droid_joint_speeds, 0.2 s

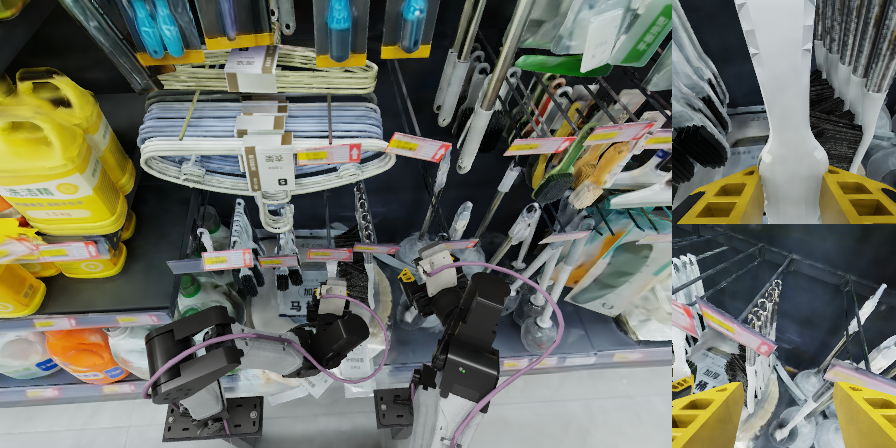R joints -24 24 50 -50 -34 -29, 192 -213 584, 91 20 -36, 30 -92 24, 56. L joints -71 94 34 18 -59 -34, 241 -40 387, 94 -9 -34, -11 -99 -4, 30. Camera -161 -26 1245, 57 -3 -82, -6 -100 0

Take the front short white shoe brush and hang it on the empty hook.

[0.00, 0.00, 0.00, 0.00, 0.00, 0.00, 0.40, 0.07, 0.04, 0.02, 0.06, 0.00, 0.02, 1.00]
